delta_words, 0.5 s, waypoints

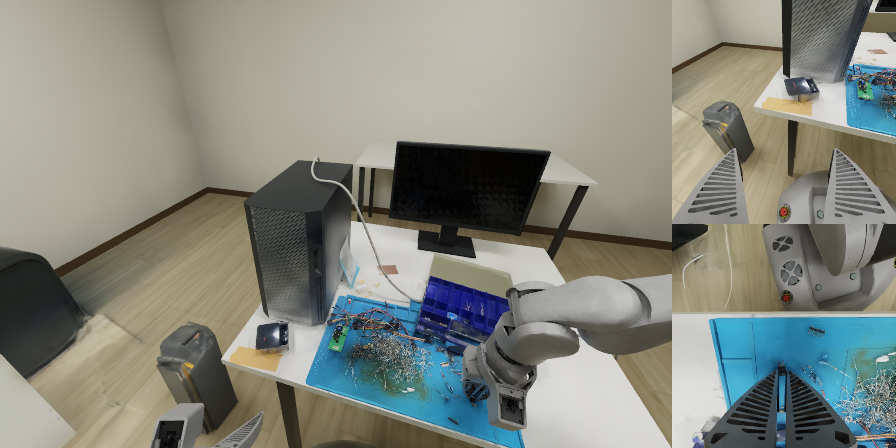R 302 621 334, 8 97 24, -96 0 29, 8. L -209 574 261, -2 65 76, 100 1 2, 119. Base. Camera 641, 0 50 87, 100 0 0

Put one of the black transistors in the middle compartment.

R left 1 away 3 open 11 L right 0 tipaway 0 B500500500
